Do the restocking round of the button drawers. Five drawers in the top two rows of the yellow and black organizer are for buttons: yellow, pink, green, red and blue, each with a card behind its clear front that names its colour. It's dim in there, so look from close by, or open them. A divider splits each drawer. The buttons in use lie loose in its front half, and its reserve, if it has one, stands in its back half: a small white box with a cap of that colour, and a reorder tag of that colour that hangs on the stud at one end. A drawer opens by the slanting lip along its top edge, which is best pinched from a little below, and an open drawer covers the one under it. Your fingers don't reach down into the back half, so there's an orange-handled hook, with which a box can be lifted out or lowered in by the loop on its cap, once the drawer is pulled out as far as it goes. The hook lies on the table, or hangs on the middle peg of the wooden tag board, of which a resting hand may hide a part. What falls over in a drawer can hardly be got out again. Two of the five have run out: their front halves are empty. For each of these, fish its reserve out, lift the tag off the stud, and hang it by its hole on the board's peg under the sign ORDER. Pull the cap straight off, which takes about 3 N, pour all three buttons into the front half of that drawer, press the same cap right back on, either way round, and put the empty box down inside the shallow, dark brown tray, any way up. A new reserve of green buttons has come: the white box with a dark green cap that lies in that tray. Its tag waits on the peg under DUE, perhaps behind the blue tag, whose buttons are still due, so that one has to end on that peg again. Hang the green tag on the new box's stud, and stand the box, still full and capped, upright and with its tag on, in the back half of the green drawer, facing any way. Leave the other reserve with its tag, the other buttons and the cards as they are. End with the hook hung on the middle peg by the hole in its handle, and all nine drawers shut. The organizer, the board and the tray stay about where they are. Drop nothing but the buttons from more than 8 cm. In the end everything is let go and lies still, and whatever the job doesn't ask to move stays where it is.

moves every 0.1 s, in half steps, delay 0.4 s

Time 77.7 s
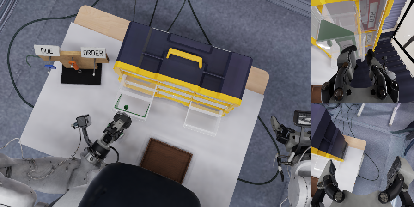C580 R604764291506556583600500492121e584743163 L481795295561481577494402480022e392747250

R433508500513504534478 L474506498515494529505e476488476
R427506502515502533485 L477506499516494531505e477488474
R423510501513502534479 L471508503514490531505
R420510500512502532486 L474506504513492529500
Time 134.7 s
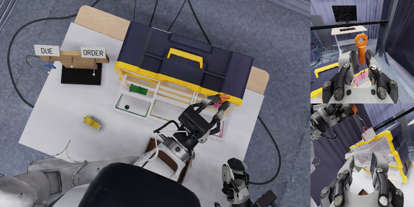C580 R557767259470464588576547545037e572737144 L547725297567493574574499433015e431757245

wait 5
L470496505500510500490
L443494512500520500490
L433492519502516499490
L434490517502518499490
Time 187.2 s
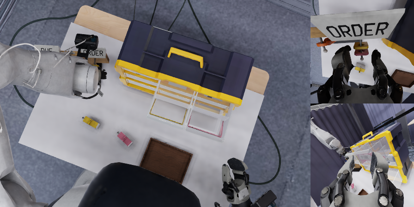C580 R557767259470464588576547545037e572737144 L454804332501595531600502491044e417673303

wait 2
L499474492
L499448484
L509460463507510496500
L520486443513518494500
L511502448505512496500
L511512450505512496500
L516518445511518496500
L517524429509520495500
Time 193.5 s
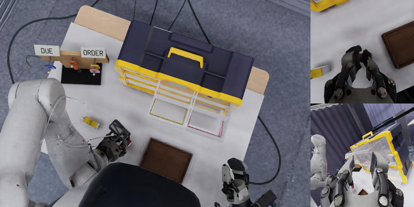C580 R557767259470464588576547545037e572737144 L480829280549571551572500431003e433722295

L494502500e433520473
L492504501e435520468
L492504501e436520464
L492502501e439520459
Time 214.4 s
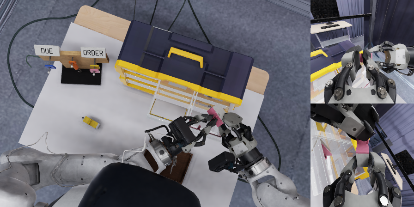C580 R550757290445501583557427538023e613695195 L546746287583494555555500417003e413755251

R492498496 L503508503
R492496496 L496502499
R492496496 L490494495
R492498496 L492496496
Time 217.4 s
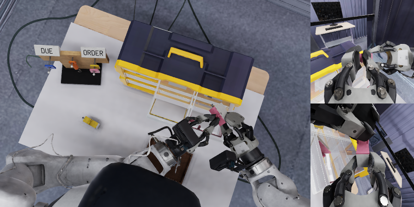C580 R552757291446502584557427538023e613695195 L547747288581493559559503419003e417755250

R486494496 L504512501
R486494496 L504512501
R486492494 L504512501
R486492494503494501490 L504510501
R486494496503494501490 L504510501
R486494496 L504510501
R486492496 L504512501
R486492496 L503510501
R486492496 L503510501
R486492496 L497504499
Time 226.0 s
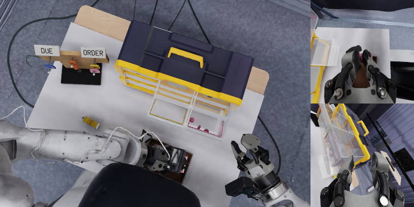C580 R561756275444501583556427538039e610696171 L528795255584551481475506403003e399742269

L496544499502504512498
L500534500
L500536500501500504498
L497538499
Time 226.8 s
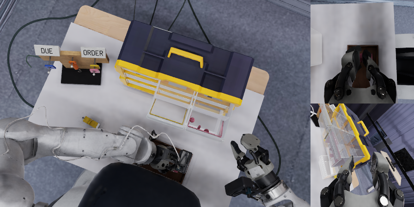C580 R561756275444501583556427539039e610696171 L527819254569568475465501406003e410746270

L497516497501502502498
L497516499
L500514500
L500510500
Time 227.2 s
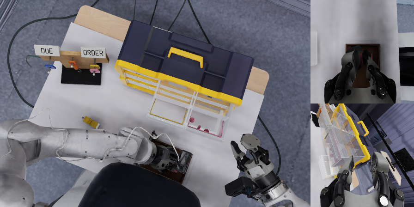C580 R561756275444501583556427539039e610696171 L527824253569568475465501406003e412747269

L500506500
hold
hold
hold
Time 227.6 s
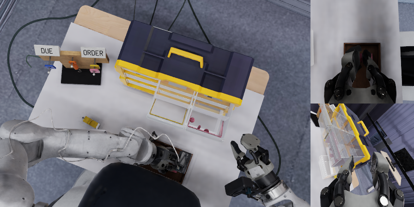C580 R561756275444501583556427539039e610696171 L527827253568569475465500406003e413747269

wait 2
L497502499500500500528
L498502501500500500528
L500500500500500500521
L500498500500500500505
hold
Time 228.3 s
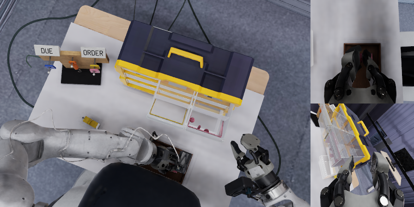C580 R561756275444501583556427539039e610696171 L527827253568569474464500407006e414747269

hold
hold
hold
hold
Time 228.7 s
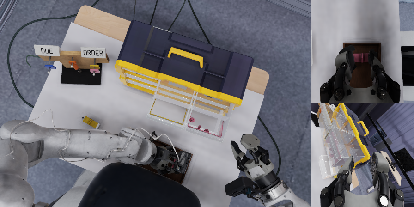C580 R561756275444501583556427539039e610696171 L527828253568569474464500407030e413747269

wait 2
R491508492495510510495 L489472506
R483516486489520518495 L476446510
R480516483490514516500 L485452511
R477516482490514516493 L474464517500490500500
R477520482488520521494 L456466520500480500500
R470524478484520524491 L439480526500472500500
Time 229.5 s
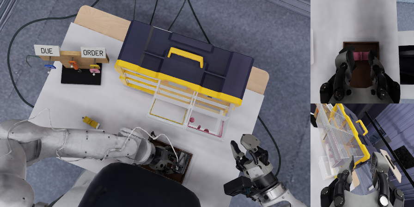C580 R560757274449500586561430537037e610696171 L525824253567569474464500407030e411746269

R468524479484518524494 L434490523498468501500
R476518484488512516500 L452498513498478501500
R477516488490512516492 L454496513500478500505
R478518490489518518492 L445494524499468498505
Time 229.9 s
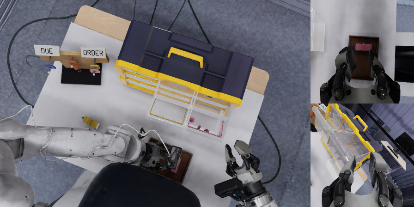C580 R558760272460500592573440532030e611697173 L519817257569569480471501404030e402743270

R475516489490510516495e498522513 L450500516498476501500
R477516493490510516491e497528509 L452500513498478501500
R482520497488520521492 L445496524500470500500
R478516497491512518500 L451500518501476502500
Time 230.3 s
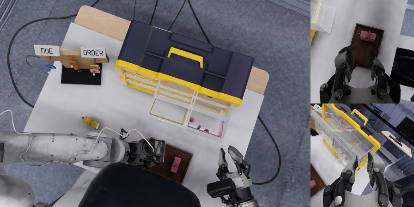C580 R553764269474504596585455526019e612699180 L507815262572569496494500400032e390738265

R473520500493510517492 L452498513500478500500
R477530507490518520493 L442496523499470498500
R475524506492512515500e486550490 L449502516499476503500
R479530507490514516500 L452500515499476503505
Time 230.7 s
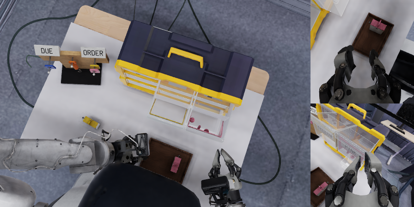C580 R551767268483509598592466519008e612704184 L497815267572569508511500401034e382734261

R478538511488520521500 L443496524500470500505
R482534508490516516500 L451500518500478500500
R484538509490516514500 L450500516498478501500
R480546517488518516500 L440496523500470500500
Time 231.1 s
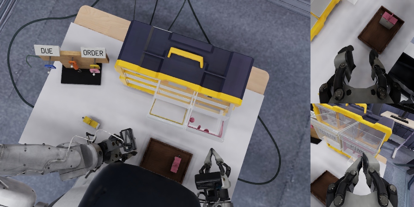C580 R545772269491513599597480512000e609714185 L486815271568570522530500405035e375729258

R485534513492516515500 L451498518501476502500
R497524518494510508500 L452500515498476501500
R504522526495508506500 L443496524500470500500
R505516523497506503500 L451500518501478502500
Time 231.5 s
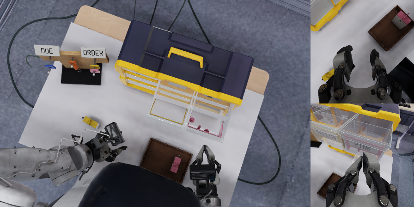C580 R541777271499519598600491503000e604725180 L477814275564570532545499411038e371725255

R510508532e486516496 L452498515500478500500
R518504543e489514497 L438496524500470500500
R519504532 L451500518501476502500
R520504538 L453500517501476502500
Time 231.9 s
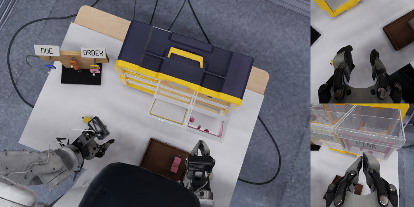C580 R538782275505524597600500495000e598734178 L464814280555570545564500423038e367720252

R523504553 L441500525500470500500
R522500543 L455500518501480502500
R523500547e489514506 L480518515501490502500
R525504559e484520509 L492532519500492500500
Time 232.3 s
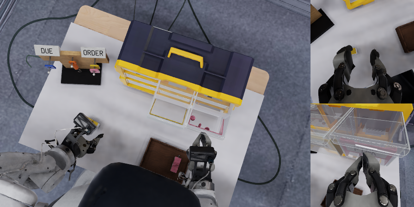C580 R540783281505525597600500495000e596736178 L455813284547570553575500434038e365717251

R533502563 L493530519500492500500
R527504552 L497516518
R523502545 L500510513
R517502526 L501506508
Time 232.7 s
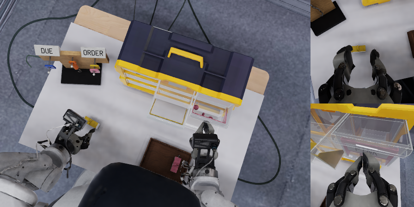C580 R543783291504525597600500495000e596738182 L447816288538571560584500447038e364716249

R515502522 L500504506
R514504523e487514500 L501502504
R514502525e485516499 L501500504
R514504519 L501500504e500506487
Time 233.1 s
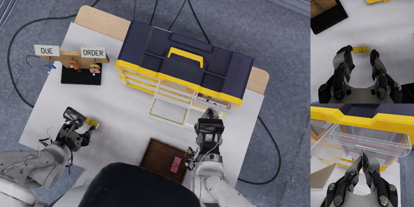C580 R546783301505525597600500495000e594740185 L446819290536571561586500449038e365719248

R513506515 L501500504502498499500e500506487
R513506515 L498504501
R514504517 L498504501
R514504517
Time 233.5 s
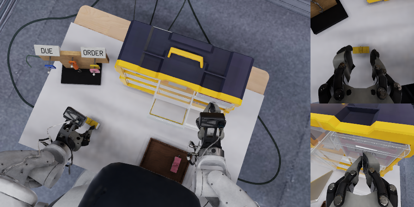C580 R547782305505524597600500495000e593741186 L446819291536571561586500449038e366720248

R510504512
R509504508e490510495
R508504504e492508494
R511504501
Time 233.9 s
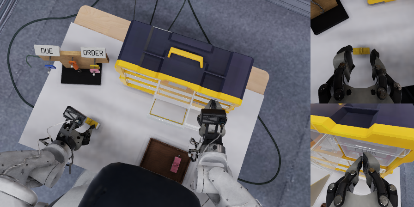C580 R548783307505525597600500495000e592742187 L446820291536570561586500449038e366720246

R509504501
R509504501
R509504501
R509504501
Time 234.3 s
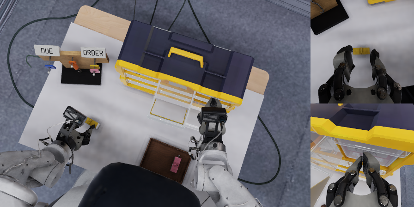C580 R548783308505525597600500495000e591743187 L446820291536570561586500449038e366721246

R509504501
R509504501
R507502502
R504502501
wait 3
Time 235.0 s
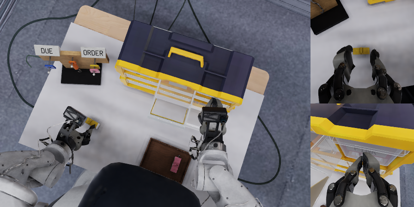C580 R549783308505525597600500494000e591743187 L446820291536570561586500449038e366721246

L502514508500498500486
L504526513500498500486
L507526515500500500491
L506522513
L506518511
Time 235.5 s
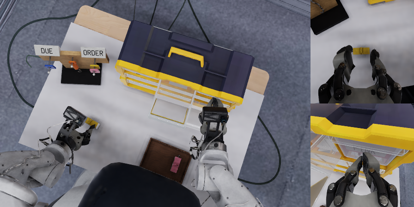C580 R550783308506525597600500494000e591743187 L446820291536570561586500449038e366721246

L505514509
L505512509
L505512509
L504512507
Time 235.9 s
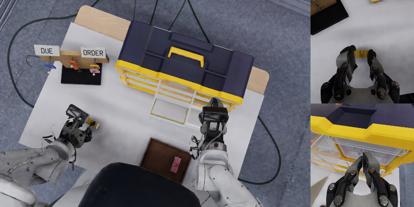C580 R550783308506525597600500494000e591743187 L447825294535570562587500450025e368725246

L504510507
L503504503500500500475
L503500501500500500475
L503500501500500500488
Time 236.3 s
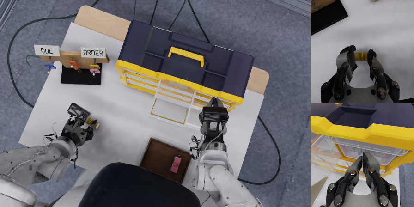C580 R550783308506525597600500494000e591743187 L448828295535570562587500450025e370727246

hold
hold
hold
hold
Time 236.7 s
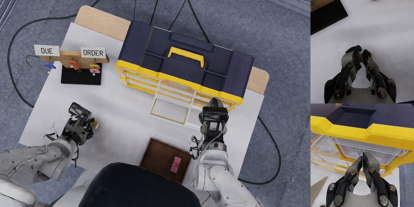C580 R550783308506525597600500494000e591743187 L448829296535570562587500451003e370728246

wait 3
R492496482502498499514 L500468500
R487494464503496497506 L503438501
R482494462503494497500 L504440501501500497498
R480486471504488492504 L511442501506502494498
R482478476507482487507 L517436501510504493498
R483476478508482487505e516480478 L520436504510504493498
R488474476508482487510e516478476 L522436503512504492498
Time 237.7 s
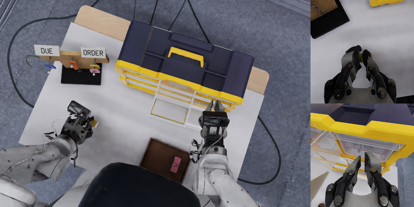C580 R550783305506523597600498495006e592742184 L448822297535570562587500451003e368724247

R492474473507480487510 L525432505516504491498
R494472475508482487506 L527434504513504489498
R493470473508482487507 L528436504513504489498
R494472468508480485507 L533434504516504491498e494494489
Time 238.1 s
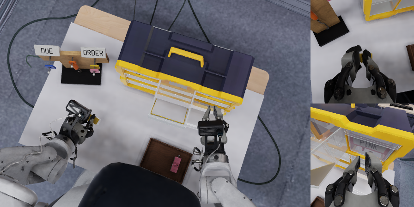C580 R547780301498519598599490504010e595739181 L451811297539565565586500449003e366719248

R498472467508480485500 L532436502515504489498e496498487
R499472465508480487507 L534438500515504487498
R499470465508480487506 L536438501515506489498
R501472464508482487500 L536440501515506489498
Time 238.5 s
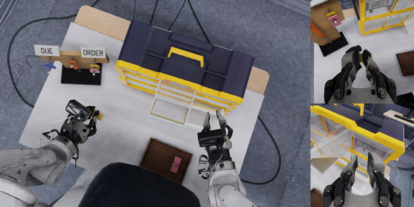C580 R547775296487514598597480515021e599732177 L457797299545554571584499446003e364716249

R496472468508480487507 L539438502515504489498
R493476471508480487507 L540438502517504488498
R495476477508482487505 L542438501517506486498
R490478482510480486500 L542440501515506487498e507522481
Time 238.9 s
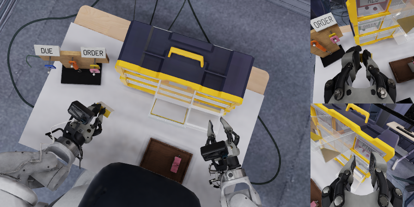C580 R549769289474509596590467527031e604722173 L465783299553541575582500443003e364716247

R486478488511480488500 L546438500515506489498e510528478
R489484491509482489500 L540444500513504488498
R489486497510482486500 L544448499513504488498
R487486504512482486500 L552446500515504489498
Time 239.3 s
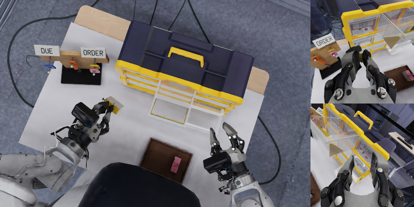C580 R548764284462506592582456537038e607714171 L473770300558527577580500439003e365719247

R487488506513484488500 L550452499513504489498
R480490510513482488500 L552458500512504490498e530546482
R475490514512480486500 L560464498510506491498e539554477
R478488515511484488500 L552468500508504491498
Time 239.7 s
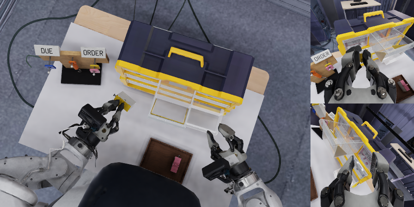C580 R545761283450503586572446544038e607712171 L482759300563514577577501437003e368725244

R478490517512486490500 L556476499506502492498
R474492517512484490500 L566484496504504492498
R476492518512484490500 L565486494505504494498
R487492512506490494500 L539490498e534530483
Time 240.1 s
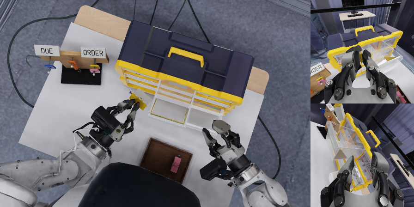C580 R541759285439501579560436548038e607715174 L494751299566503575575501434003e375734242

R486496515503496497500 L531494499501502497498e530526476
R480498515503496497500 L529500499
R478498515 L530498497501502497498
R483498514 L529494497
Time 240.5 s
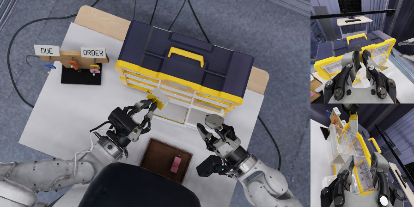C580 R536757288431500572551429548038e606719177 L506747299568498574574501432003e384743242

R484500509501498497500 L522496497
R487500506 L518496498e519512486
R489500506501496497500 L515498500501502497498e516510484
R489502506 L512500498
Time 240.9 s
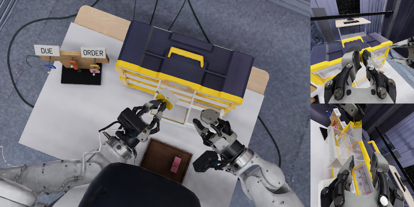C580 R533757291430500571549427548038e606722180 L512747298568496573573501432003e390747239

R490502507 L512502498
R489502506 L514498498
R492502501 L508498499
R495502497
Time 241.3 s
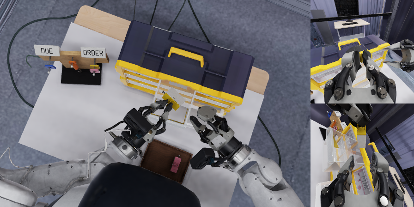C580 R531756293429500570547426548038e605723182 L515746298569495572572501431003e393749238

R495504497
R495504497
R497502497
R497502497
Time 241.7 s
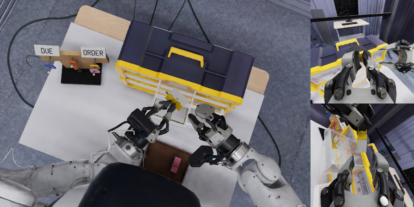C580 R530756294429500570547426548038e605724183 L517746298569495572572500431003e395750238

R497502497
R497502497
R497502497
R497502497
R497502497
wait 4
R485498513
R474498523501498502500
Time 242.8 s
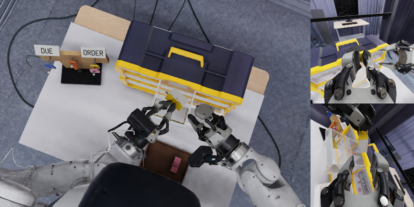C580 R530757294428500570547426548038e604725183 L517746298569495572572500431003e395750238

R472496524
R482502523
R487502519498500501500
R490504514
R492504513
R492504513
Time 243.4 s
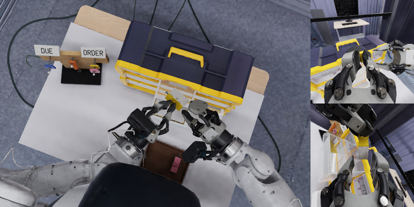C580 R525756297427500569547426549038e603728186 L517746298569495572572500431003e395750238

R493502513
R493502513498500501500
R495504510
R500504506500500500462
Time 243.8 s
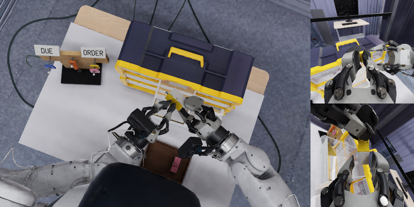C580 R522756300427500569547427549038e602730189 L517746298569495572572500431003e395750238

R503504503500500500462
R503504503500500500476
R503504501498500501478
R503504501498500501478
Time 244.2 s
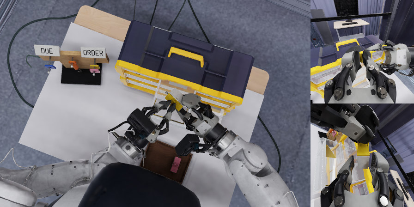C580 R520756301427500568547427550031e601731191 L517746298569495572572500431003e395750238

R501504502500500500478
R503504501
R503504501
R503504501
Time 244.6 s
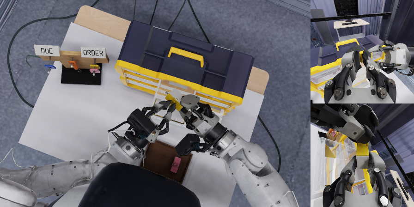C580 R521756301427500568547427550023e601731191 L517746298569495572572500431003e395750238

R503504501
R503504501
R501504502
R501504502
R503504501
R503504501
R503504501
R503504501
R503504501
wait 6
